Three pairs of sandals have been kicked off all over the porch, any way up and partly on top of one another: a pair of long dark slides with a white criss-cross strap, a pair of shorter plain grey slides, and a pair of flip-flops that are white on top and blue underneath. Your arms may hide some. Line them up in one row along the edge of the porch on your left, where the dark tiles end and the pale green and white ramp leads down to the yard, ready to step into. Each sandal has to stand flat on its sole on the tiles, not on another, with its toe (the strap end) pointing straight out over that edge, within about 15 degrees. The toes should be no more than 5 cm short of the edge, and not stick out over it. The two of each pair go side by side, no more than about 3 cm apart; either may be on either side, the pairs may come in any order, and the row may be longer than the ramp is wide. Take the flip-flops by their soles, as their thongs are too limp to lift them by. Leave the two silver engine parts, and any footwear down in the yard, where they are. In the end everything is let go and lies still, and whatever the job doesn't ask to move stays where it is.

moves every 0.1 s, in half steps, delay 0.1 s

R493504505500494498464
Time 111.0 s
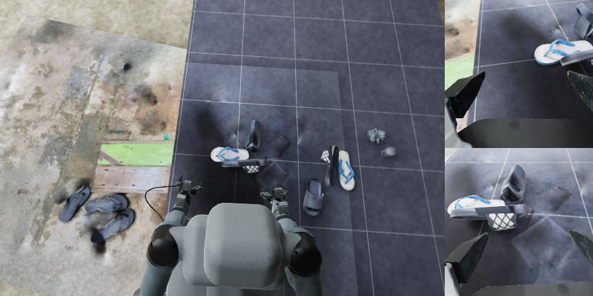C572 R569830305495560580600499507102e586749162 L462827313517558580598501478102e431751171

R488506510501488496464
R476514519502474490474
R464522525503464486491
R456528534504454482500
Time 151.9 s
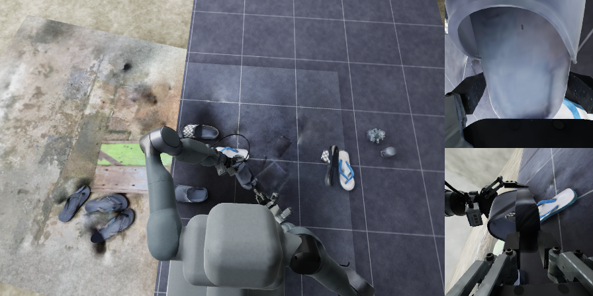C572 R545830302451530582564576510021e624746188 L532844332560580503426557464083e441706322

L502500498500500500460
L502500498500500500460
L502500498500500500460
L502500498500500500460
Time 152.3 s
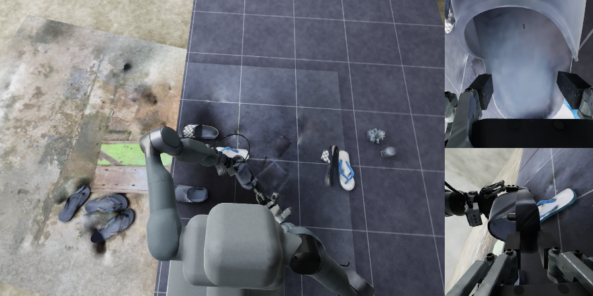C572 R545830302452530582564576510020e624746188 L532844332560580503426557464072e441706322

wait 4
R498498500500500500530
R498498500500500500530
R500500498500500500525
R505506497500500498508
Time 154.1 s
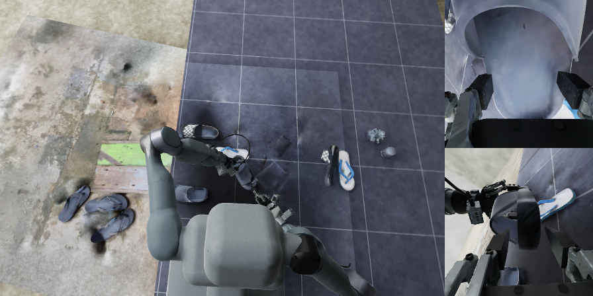C572 R546829299452530582565576511049e625744187 L532844332560580503426557464071e441706322

R529480449 L491496492502506500490e475506495
R529478451 L486494487504512503490
R520484463 L470486469509526506490
R513490476 L454482458513538509490e478464496
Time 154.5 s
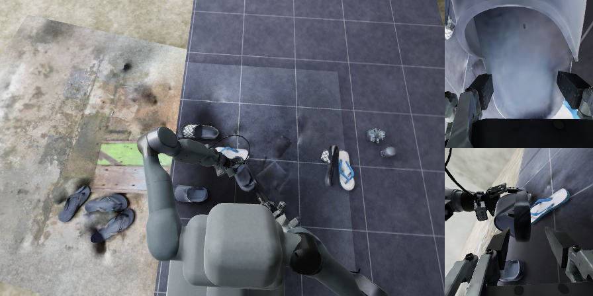C572 R552825289452530582565576510049e629735185 L530843330559581500423556471071e439705321

R506492491e495490485 L440482443514546513490e476458495
R502496498e491498486 L434482442518550514490
R499496504 L435486438518554514490
R497496504 L435496438518556514490
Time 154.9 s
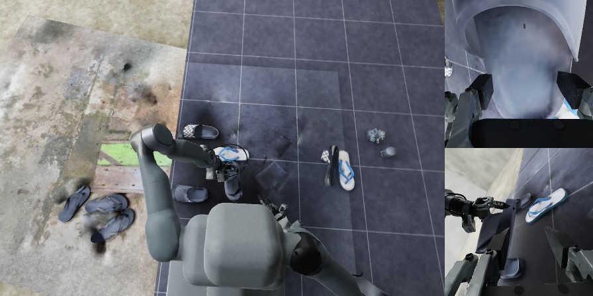C572 R554825287452530582565575510049e629732183 L518839318550586491414551507071e437696321

R498496502 L434504435518556514490e498474498
R498496502 L430510434520554514490e493484496
L425516427518554514490
L420520420518556514490
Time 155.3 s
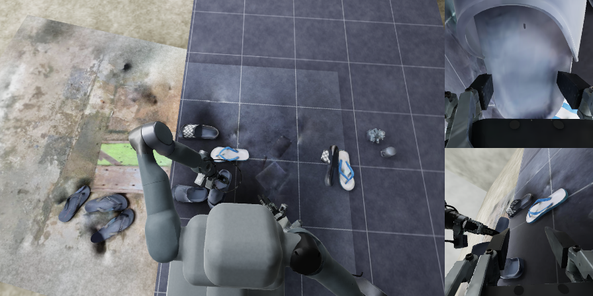C572 R554824287451530582565576511049e629733183 L504841305536592485421539548071e438690321

L413526417518554514490e500508500
Re492502490 L410530412518552514490e490522500
Re490502488 L413534407516550511490
L414536403514552511490
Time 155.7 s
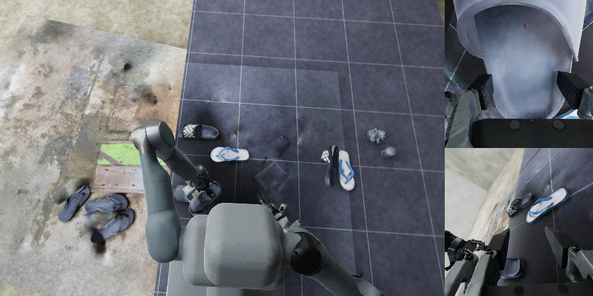C572 R553824287451530582565576511049e628733182 L486846289521597487445522580071e440691321

L418540412514552513490e507560504
L423542419516550513490e494578501
L442548433516548511490
L451552439514552511490
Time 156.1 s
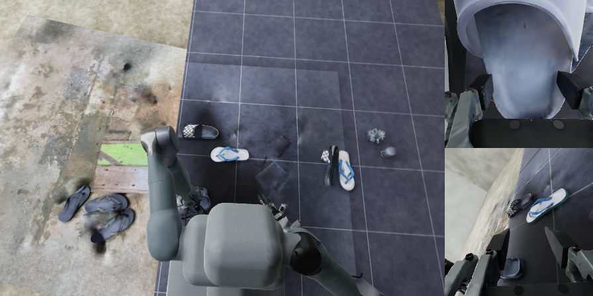C572 R554824287451530582565576511049e628733182 L470855274507600495478507597071e444703322

L468548459514550511490e518588491
L473546472514542511490e493582484
L493534484509526504490
L500522490506516501490
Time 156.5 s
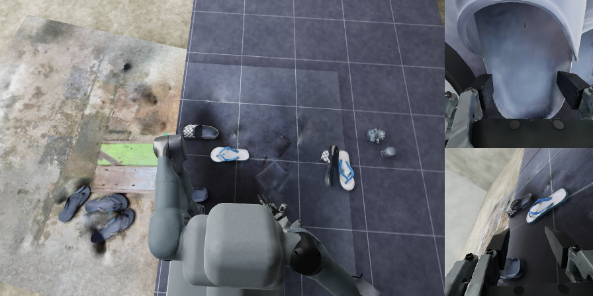C572 R554824287451530582565576511049e628733182 L462863266498600503509498600071e449718321

L502510502506508499490e475520491
L502504500e467510493
L505502503
L509502504
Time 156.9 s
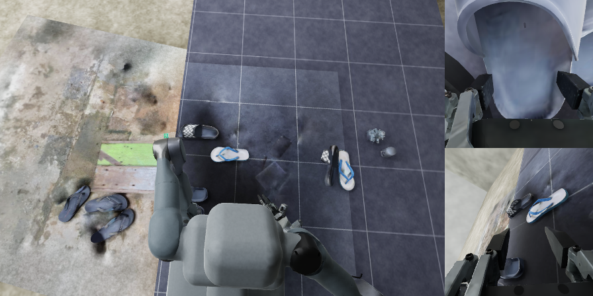C572 R554824287451530582565576511049e628733181 L461866264497600505516496599071e448723320

L509502504
L509502506
L505500503
hold
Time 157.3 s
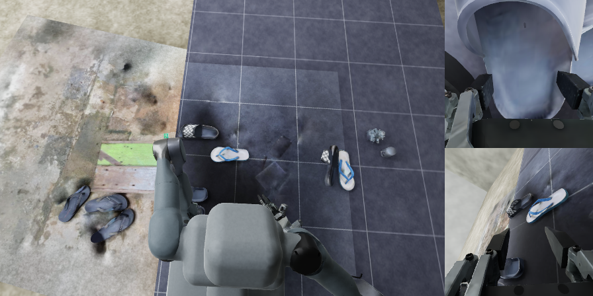C572 R554824287451530582565576511049e628733181 L462866264498600506516495599071e448723320

hold
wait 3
L500506500498502500490
L498512498
L496526499498502500490e460520488
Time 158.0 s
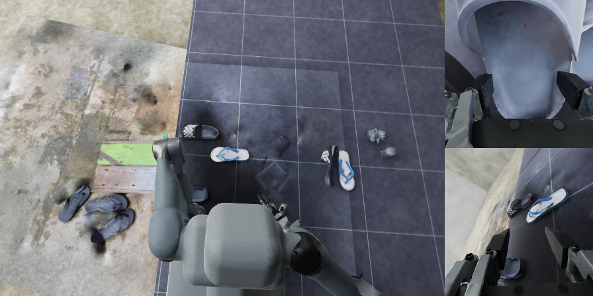C572 R554824287451530582565576511049e628733181 L462866264498600505517495598071e447724320

L496536497e451528482
L496548501
L502554502498500498490
L500550502e481534482
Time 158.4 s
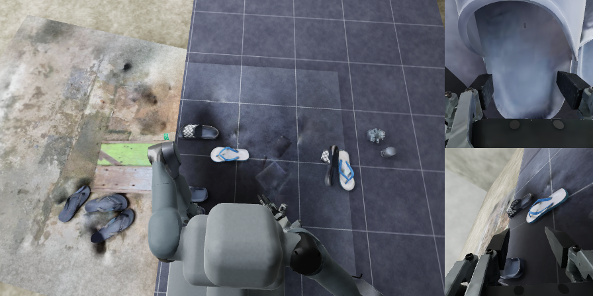C572 R554824287451530582565576511049e628733181 L462875264499600504518497598071e441730316

L499542506e475532481
L498528502
L499518504
L499510504500500502516
